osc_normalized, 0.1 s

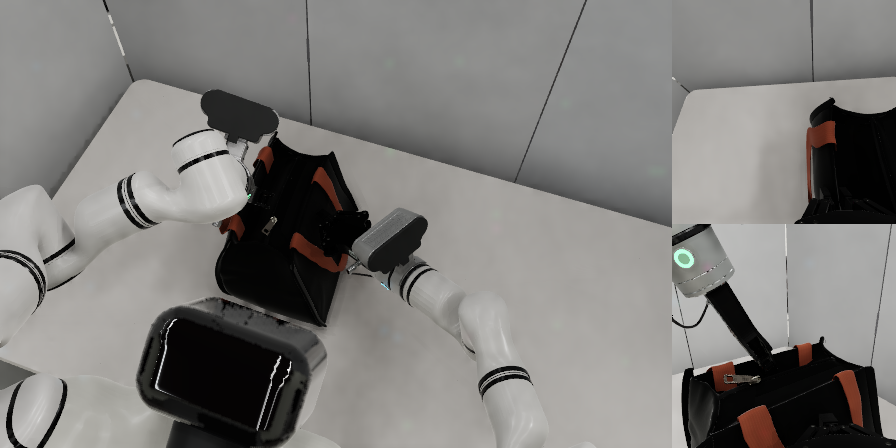R 452 78 133, 46 82 -34, 87 -49 0, 0. L 438 196 157, 46 16 -87, 4 -99 -16, 14. Camera -48 -120 1012, 48 17 -86, 33 -94 0

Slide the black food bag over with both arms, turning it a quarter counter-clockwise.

[0.000, 0.000, 0.000, 0.000, 0.000, 0.000, 1.00, -0.001, -0.002, -0.001, 0.000, 0.000, 0.000, 1.00]
